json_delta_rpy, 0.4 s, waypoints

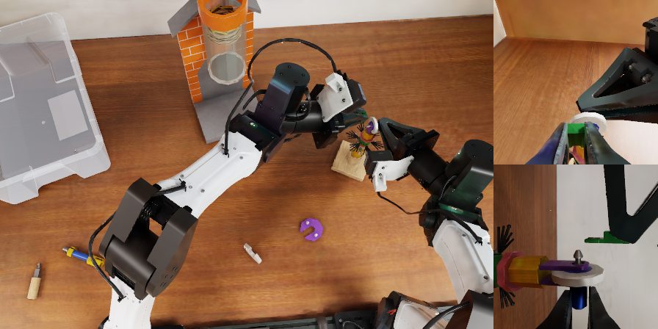R 359 -266 190, 88 41 -24, 26 1 97, 10. L 370 -211 218, 11 -96 -27, -99 -12 3, 12. Camera 23 29 893, 37 -3 -93, -8 -100 0

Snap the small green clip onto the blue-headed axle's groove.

{"right": {"position": {"x": -0.1, "y": 0.2, "z": 0.1}, "grip": 0.00}, "left": {"position": {"x": -6.3, "y": -6.7, "z": 9.4}, "rotation": {"roll": -1.0, "pitch": -0.9, "yaw": -2.5}, "grip": 0.03}}
